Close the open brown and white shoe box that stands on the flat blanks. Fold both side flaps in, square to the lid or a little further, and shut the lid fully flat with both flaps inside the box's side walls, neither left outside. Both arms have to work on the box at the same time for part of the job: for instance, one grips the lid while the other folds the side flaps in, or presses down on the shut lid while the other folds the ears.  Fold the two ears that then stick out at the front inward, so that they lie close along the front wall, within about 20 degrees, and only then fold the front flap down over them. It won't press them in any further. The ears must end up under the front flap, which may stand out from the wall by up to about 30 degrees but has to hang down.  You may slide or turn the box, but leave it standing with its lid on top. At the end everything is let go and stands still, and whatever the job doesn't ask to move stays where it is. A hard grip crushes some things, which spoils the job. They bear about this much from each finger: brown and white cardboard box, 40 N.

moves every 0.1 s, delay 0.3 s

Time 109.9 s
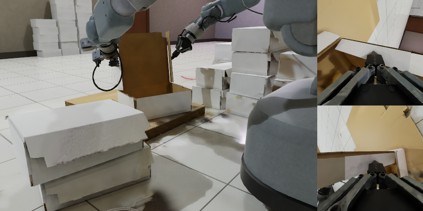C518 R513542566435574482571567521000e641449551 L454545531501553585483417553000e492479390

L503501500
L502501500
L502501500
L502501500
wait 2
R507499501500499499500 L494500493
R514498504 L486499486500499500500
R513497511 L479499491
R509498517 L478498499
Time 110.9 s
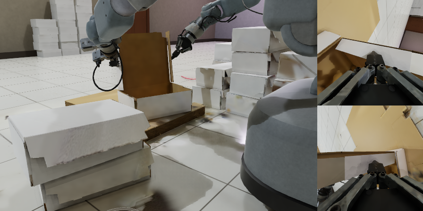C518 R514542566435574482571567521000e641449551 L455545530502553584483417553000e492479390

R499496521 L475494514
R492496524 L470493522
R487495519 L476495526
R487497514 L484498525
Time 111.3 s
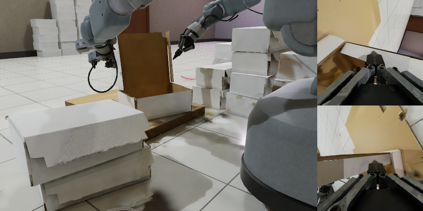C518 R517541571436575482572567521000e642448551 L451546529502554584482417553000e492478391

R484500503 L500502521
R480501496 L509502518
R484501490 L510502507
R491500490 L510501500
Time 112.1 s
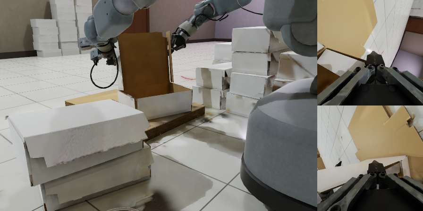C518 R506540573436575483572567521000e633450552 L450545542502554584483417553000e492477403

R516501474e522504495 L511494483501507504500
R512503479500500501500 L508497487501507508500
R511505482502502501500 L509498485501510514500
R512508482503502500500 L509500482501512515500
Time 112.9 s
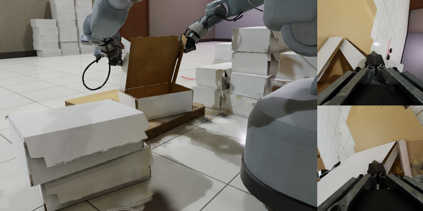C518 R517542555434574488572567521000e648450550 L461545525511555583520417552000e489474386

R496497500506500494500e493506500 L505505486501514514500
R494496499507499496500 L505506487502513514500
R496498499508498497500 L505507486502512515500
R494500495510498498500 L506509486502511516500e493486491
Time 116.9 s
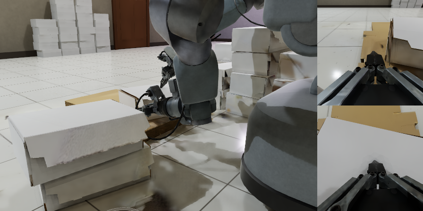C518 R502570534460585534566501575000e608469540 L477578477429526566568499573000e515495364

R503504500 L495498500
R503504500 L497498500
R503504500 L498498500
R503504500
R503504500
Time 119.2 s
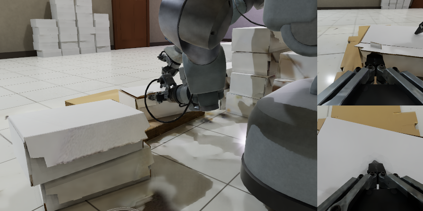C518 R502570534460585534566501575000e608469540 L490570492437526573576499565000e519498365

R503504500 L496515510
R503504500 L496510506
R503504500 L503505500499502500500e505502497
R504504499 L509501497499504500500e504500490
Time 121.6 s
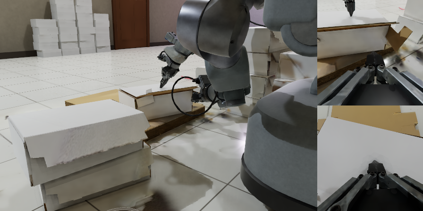C518 R502570534460585534566501575000e608469540 L536576504469539587594500534000e528502366

R503504499 L540503516497501498500
R504504499 L525503508e518508508
R504504499 L521504513e519508511
R504504499 L519506520500500500500
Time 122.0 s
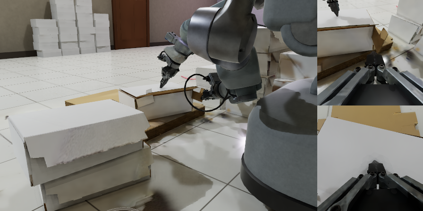C518 R502570534460585534566501575000e608469540 L548575510469541586594499534000e534506371

R503504499 L514502517
R503504499 L503504508501500501500
R504504499 L497506506
R504504499 L487505508503499502500
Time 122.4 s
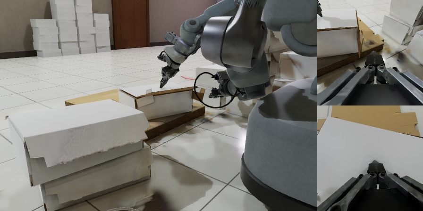C518 R502570534460585534566501575000e608469540 L556575516470541586594498533000e540508376

R504504499 L475505507506499502500
R503504499 L467508500504498503500
R503504499 L465507494503497503500
R504504499 L468504493502496502500
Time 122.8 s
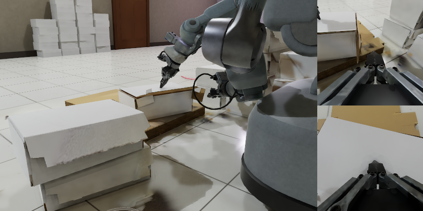C518 R502570534460585534566501575000e608469540 L553576519469536588594498534000e540509379

R504504499 L471504494501496501500
R504504499 L482502497501497500500
R504504499 L486502502500498500500
R504504499 L487502505500498500500
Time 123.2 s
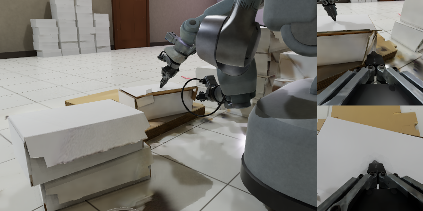C518 R502570534460585534566501575000e608469540 L540577518464531588593499538000e537508378

R503504499 L485501507
R503504499 L490501504501498500500
R504504499 L492502504
R504504499 L495503505
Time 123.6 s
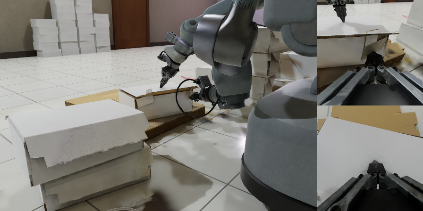C518 R502570534460585534566501575000e608469540 L533577519462530587591499541000e536508379

R504504499 L494502505
R504504499 L494502505
R504504499 L495502505500499501500
R503504499 L495502505
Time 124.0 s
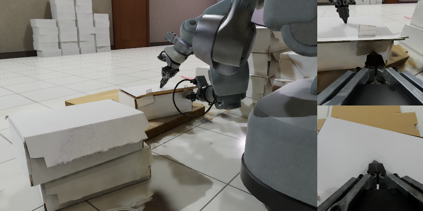C518 R502570534460585534566501575000e608469540 L531577521460529587591499542000e536508381

R503504499 L497502503
R504504499 L498501501
R504504499 L498501501
R504504499 L498501501
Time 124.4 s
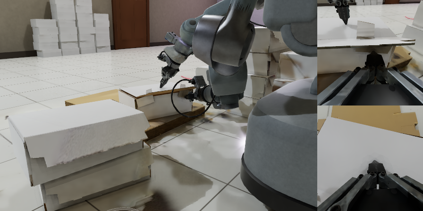C518 R501570534460585534566501575000e608469540 L529578522460529587591499542000e536508382

R504504499 L498501501
R504504499 L498501500
R504504499 L498500500
R504504499 L498500501
R504504498
R504504498 L500498486498500499500
R504504499 L502496471495500498500
R504504499 L505496467495500497500
R504504498 L508490470496500497500
R504504498 L504486468496500497500
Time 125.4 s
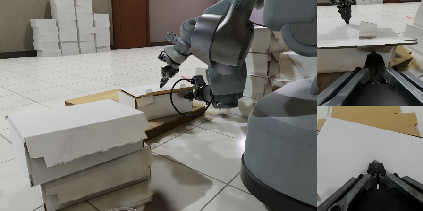C518 R501570534460585534566501575000e608469540 L527578517459532585590501543000e534507378

R504504499 L502487469496500497500
R504504499 L496479467496496496500
R504504499 L490471464495492496500
R504504499 L483464471495491496500e501488469
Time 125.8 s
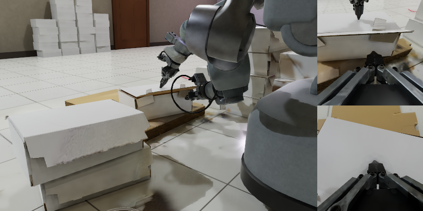C518 R501570534460585534566501575000e608469540 L528574504460539583590501543000e531503366

R504504499 L478461481496492496500e501490476
R504504498 L477469494497494496500
R504504498 L480481503497496497500
R504504499 L481493513497499498500
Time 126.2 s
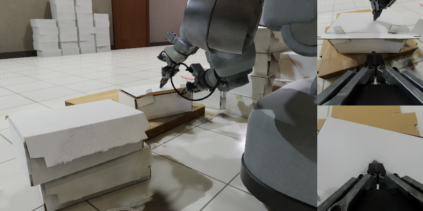C518 R501570534460585534566501575000e608469540 L521565493454547575585501552000e529499357

R504504499 L479499519498500498500
R504504499 L485511513
R504504499 L493522504
R504504499 L500535497500500500500
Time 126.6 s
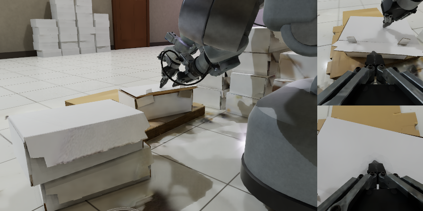C518 R501570534460585534566501575000e608469540 L511559496453552571583499556000e527498357

R504504498 L503539497501500501500
R504504498 L504533495e513507502
R504504499 L503528499500501501500e513507505
R504504499 L498523505502500502500
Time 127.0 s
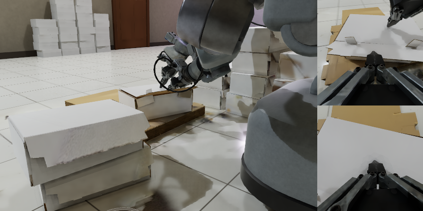C518 R501570534460585534566501575000e608469540 L508568498451550572582499557000e528500360

R504504499 L495522506502500502500
R504504499 L497518504502500502500
R504504498 L498513504
R504504498 L501511505
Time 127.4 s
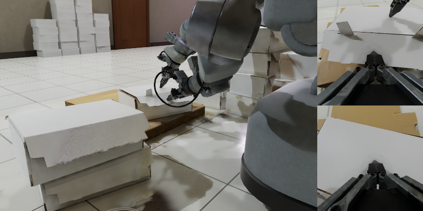C518 R501570534460585534566501575000e608469540 L508575500451547573583499556000e531502363

R504504499 L500507506500501500500
R504504499 L500506505501501500500
R504504499 L500506504
R504504499 L501507504500500501500
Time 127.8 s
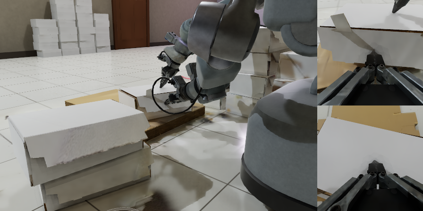C518 R501570534460585534566501575000e608469540 L506580503450545574583499556000e532504367

R504504499 L501506504
R504504498 L502505502
R504504498 L503503500
R504504499 L504501500
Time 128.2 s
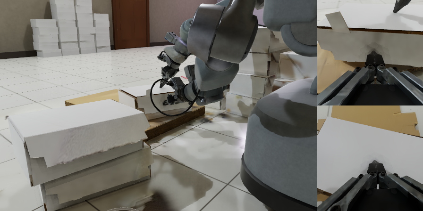C518 R501570534460585534566501575000e608469540 L504581505449544574582500557000e532505369

R504504499 L505501499
R504504499 L505502499
R504504499 L505502499
R504504499 L503501499
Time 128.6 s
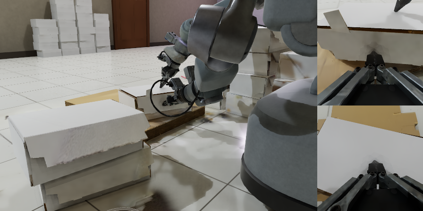C518 R501570534460585534566501575000e608469540 L504582505449544574582500557000e532505370

R504504498 L502501500
R504504498 L502501500
R504504499
R504504499
R504504499
R504504499
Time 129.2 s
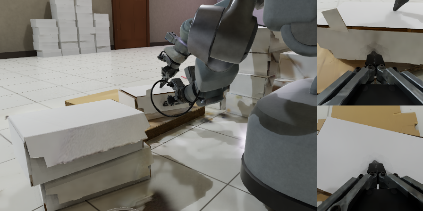C518 R501570534460585534566501575000e608469541 L505582505449544574583500556000e532505369

R505489498500500499540 L506494490499500499540
R505474497500500499540 L512489480498500498540
R501473498500499500540 L511491483499500498540
R498464498501499502540 L509482484498500498540
R503458497501500501540 L506472478496500497540
R502453494501500503540e514493507 L502459477496500497540
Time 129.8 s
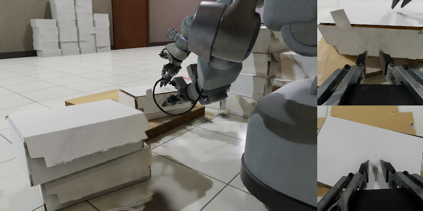C518 R504566533462586533566500575033e610467542 L508580500450546573583500556033e532503364

R502454493502499504536e514495505 L498451481497500497536
R506462492502499503523 L494448485498500497523e494484474
R506465491502499503511 L492448486498500498511e496485476
R502477495 L494466493
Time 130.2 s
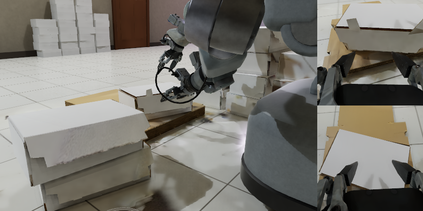C518 R505551532460585535566500575085e613463545 L510570491452553570583500556084e529498355

R499489498 L497484499
R499496502 L499498499
R499497503 L497500499
R499497503 L497499500
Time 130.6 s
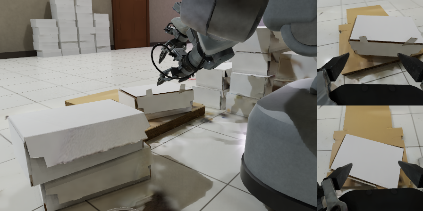C518 R508541529458583536565500576101e616461546 L508555486454556569583500556101e527494348

R498497502 L497499499
R498497502 L497499500
R499498501 L498499500
hold
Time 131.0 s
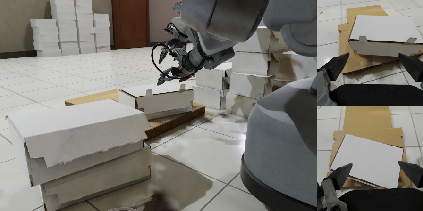C518 R508541529458583536565500576101e616461547 L508555486454556569583500556101e527494347

hold
hold
hold
hold
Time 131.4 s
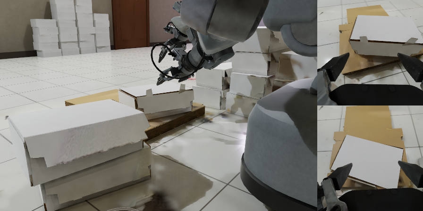C518 R507540529457583536565500576101e616461547 L508555486454556569583500556101e527494347

hold
hold
hold
hold
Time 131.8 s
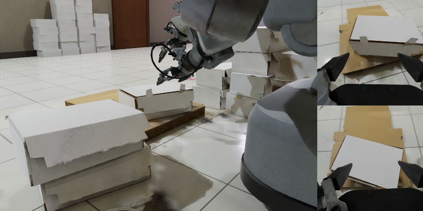C518 R507540529457583536565500576101e616461547 L508555486454556569583500556101e527494347

hold
hold
hold
hold
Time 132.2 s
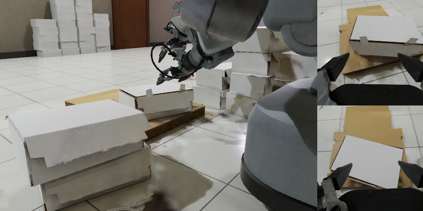C518 R507540530457583536565500576101e616461547 L508555486454556569583500556101e527494347

hold
hold
hold
hold
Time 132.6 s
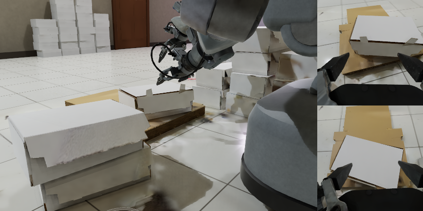C518 R507540530457583536565500576101e616461547 L508555486454556569583500556101e527494347

done
